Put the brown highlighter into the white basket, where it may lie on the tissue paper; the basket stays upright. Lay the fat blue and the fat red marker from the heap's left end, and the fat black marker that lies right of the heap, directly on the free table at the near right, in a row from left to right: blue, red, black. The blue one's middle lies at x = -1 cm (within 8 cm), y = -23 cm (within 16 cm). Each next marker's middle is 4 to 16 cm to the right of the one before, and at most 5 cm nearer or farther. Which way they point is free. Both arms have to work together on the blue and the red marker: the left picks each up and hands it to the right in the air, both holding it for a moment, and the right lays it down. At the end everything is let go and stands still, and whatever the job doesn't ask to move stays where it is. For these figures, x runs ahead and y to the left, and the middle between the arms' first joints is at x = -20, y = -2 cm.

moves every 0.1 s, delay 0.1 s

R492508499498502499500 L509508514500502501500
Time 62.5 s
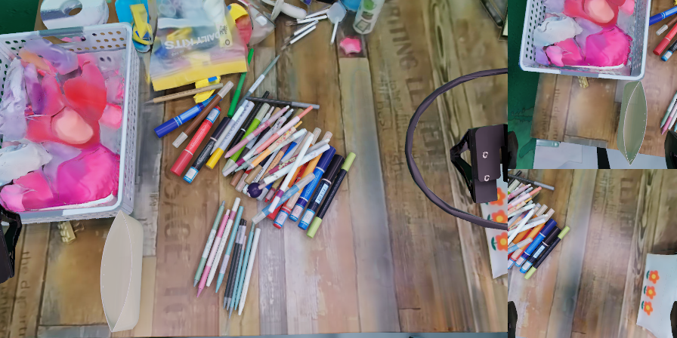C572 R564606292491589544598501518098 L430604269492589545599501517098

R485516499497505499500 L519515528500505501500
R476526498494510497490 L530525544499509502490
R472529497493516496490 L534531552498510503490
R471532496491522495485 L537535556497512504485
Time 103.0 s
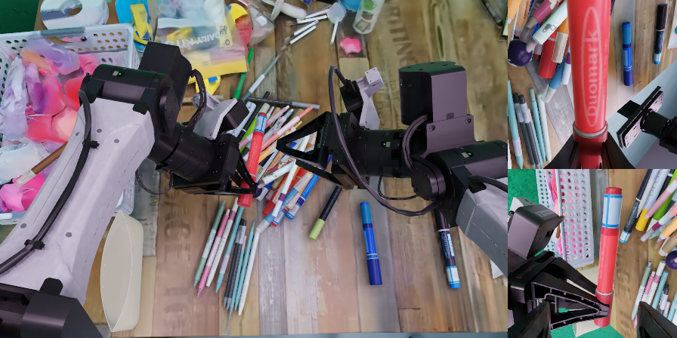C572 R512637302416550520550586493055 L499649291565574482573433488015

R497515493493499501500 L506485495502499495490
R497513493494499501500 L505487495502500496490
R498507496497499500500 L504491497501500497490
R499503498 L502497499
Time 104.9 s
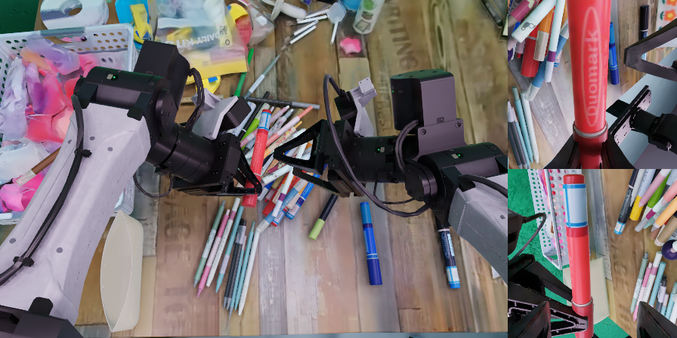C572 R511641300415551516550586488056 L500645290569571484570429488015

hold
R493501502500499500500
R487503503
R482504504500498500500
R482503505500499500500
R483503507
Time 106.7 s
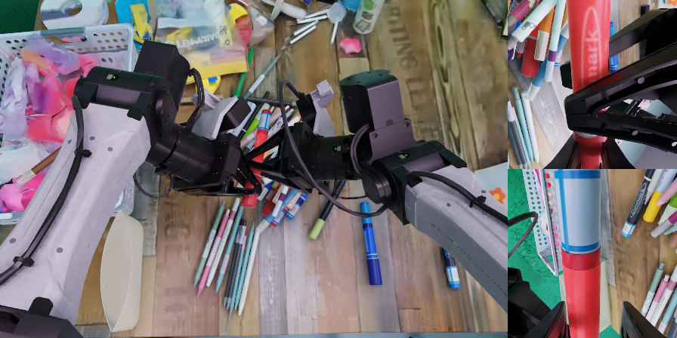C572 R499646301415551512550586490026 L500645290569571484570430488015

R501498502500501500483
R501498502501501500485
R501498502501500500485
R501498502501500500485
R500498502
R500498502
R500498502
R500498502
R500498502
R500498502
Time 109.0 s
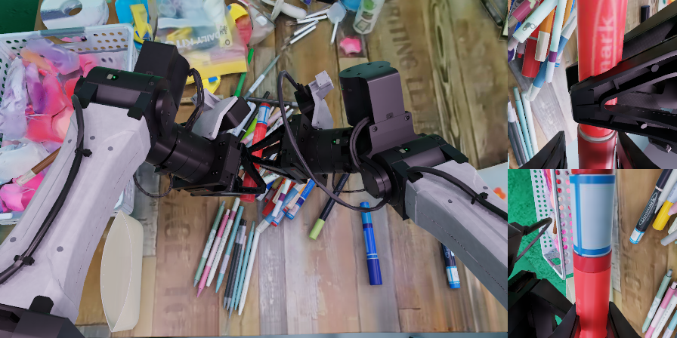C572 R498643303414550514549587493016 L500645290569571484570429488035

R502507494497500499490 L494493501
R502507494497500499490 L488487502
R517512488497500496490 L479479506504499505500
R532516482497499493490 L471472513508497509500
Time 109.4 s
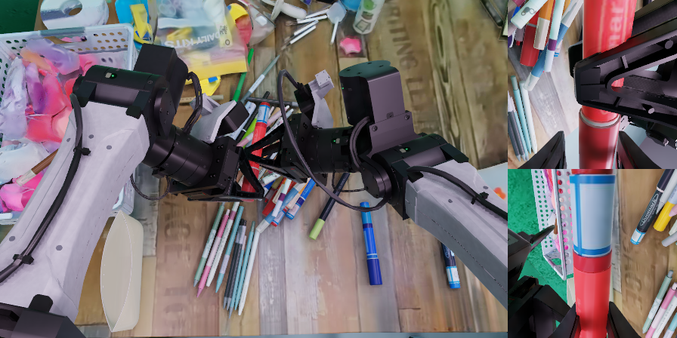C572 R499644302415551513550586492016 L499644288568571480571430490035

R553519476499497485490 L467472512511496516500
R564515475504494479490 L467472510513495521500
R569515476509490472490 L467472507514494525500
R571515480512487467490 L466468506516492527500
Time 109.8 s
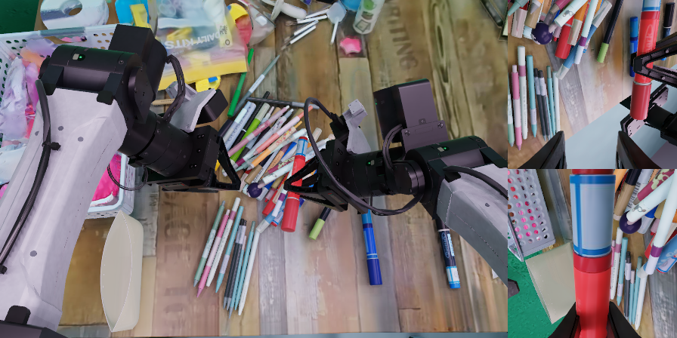C572 R516651291425566504564574480016 L490640290556581485581442489035

R574516483512485463490 L466467505516491528500
R577515485512484460490 L466469503515490529500
R580518484510484458490 L466470503514490529500
R582520481507485458490 L465470503515490529500
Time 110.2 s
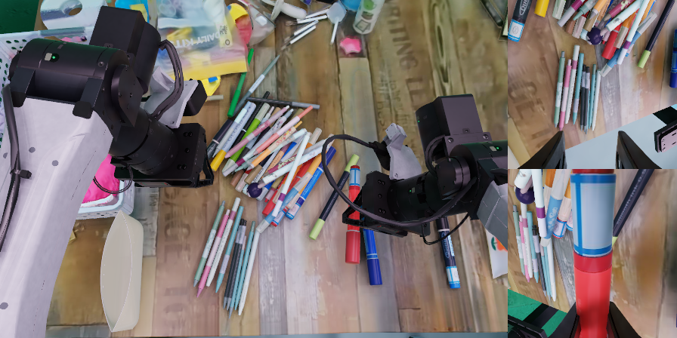C572 R538657282453588499588547491016 L481635291533594496594467489035

R576536478503487461490 L462468504515490528500
R568551474499489464490 L460466503516490528500
R547556480498492473490 L463466503515491523500
R531552485497495481490 L466467503514492519500
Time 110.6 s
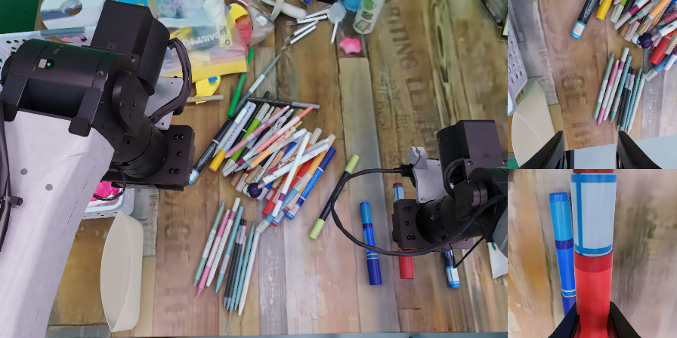C572 R558668278487599501599513503016 L472632291506600505600494493035

R518540488496497489490 L476471503512494513500
R511531486494498493490 L485475502510495508500
R507517489495499496490 L491477501509496504500
R505511491496499497490 L494478501509497502500
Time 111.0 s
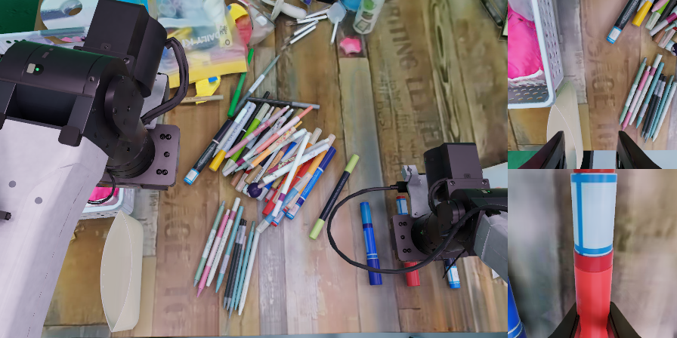C572 R563679276497600501600503506016 L466629291493599509600507496035

R504508492497499498490 L496478501508497501500
R503507492497499498490 L496479499508498501500
R503507491496499498514 L497482501507498500500
R503507491496499499514 L498489500504499500500
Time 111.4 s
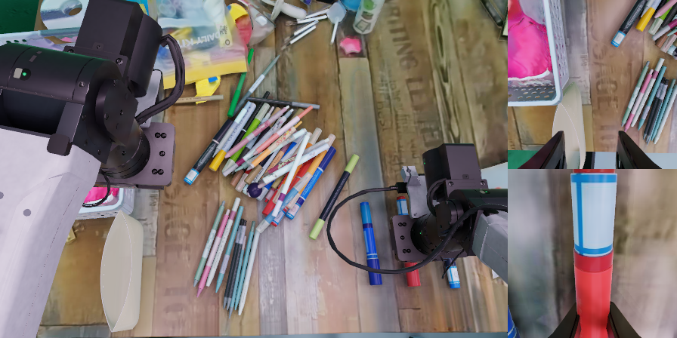C572 R564680276498600501600502506017 L465626291492599514600508498035

R502506493497499499511 L499496501
R502504495
R502491496 L500502501
R502479496 L501502501
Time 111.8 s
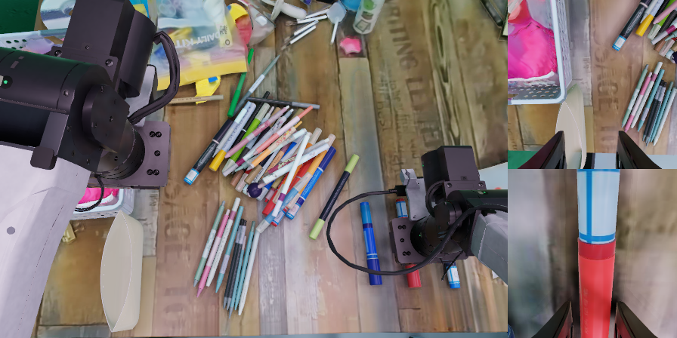C572 R564681275499600499600501507028 L464623291492598517600508499035

R505457499503500500500 L500502501
R507437513512501500500 L500502501
R512425520519501501500 L500502501
R515424518521500501500 L500502500
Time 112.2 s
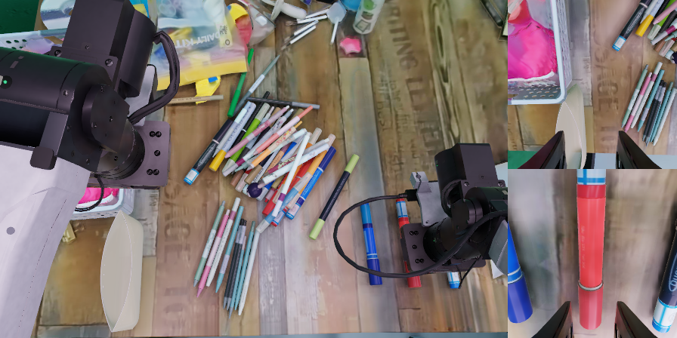C572 R565669271499600497600501507028 L464623291492598517600508499035

R515435513518499501500 L500502500
R512444511514499501500 L500502500
R506464509509498501500 L500502500
R501478508507498501500 L501502500
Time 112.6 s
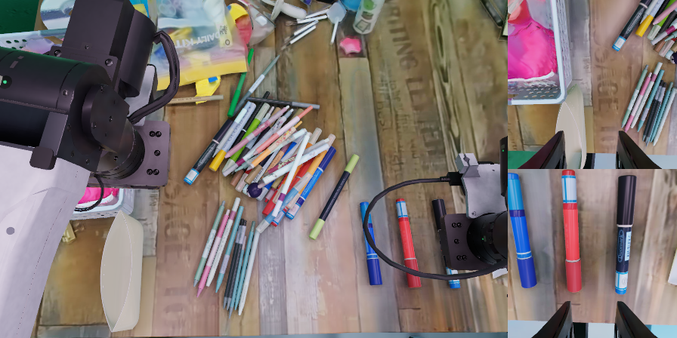C572 R571651273500599510600500506028 L464623291492598517600508499035

R499486505505499502500 L501502500
R499487505505500502500 L500502500
R499487505505500502500 L500502500
R498487505505500502500 L500502500
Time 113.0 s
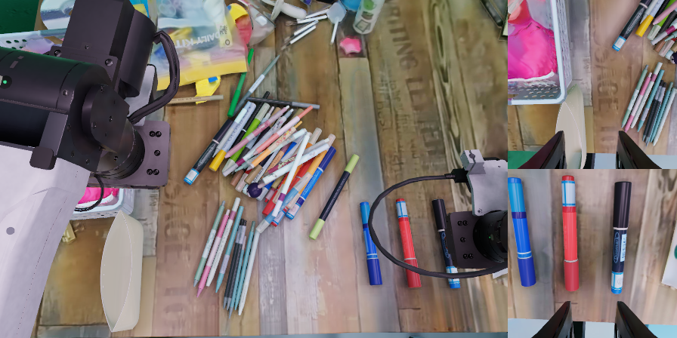C572 R571650274500599511600500507028 L464623291492598517600508499035

R498489504504500501500 L501502500
R499494503 L501502500
R500498501 L500502500
hold
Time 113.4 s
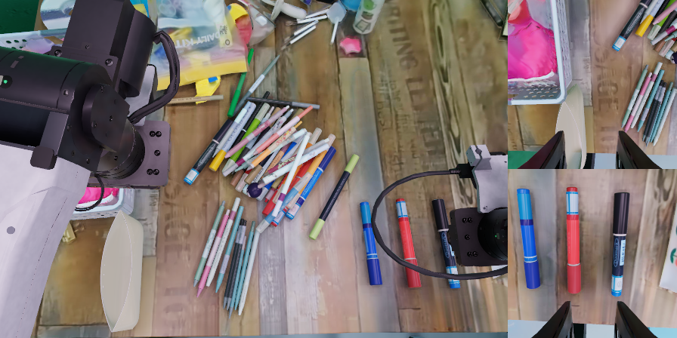C572 R571647275499599515600500507028 L464623291492598517600508499035

hold
hold
hold
hold
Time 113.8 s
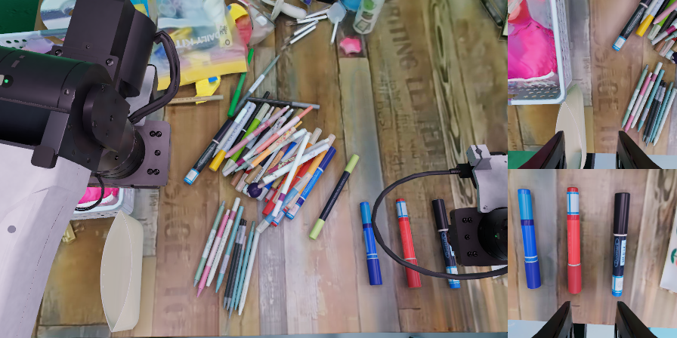C572 R571647275498599515600501507028 L464623291492598516600508499035

hold
hold
hold
hold
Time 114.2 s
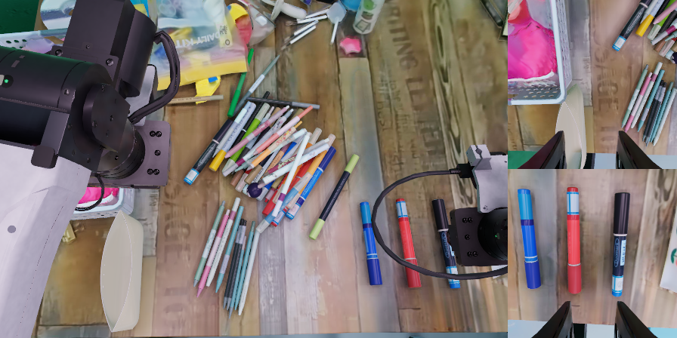C572 R571647275498599515600501507028 L464623291492598516600508499035

hold
hold
hold
hold
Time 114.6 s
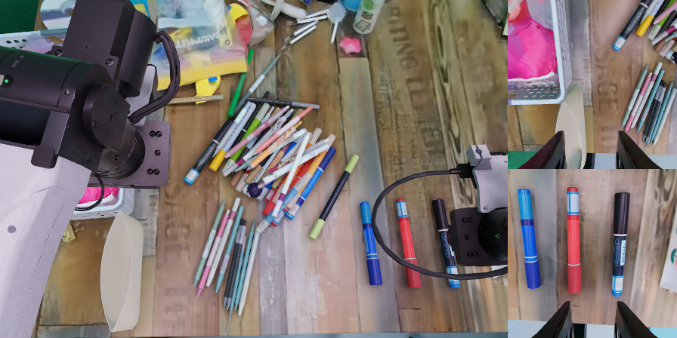C572 R571647275498599515600501507028 L464623291492598516600508499035

done
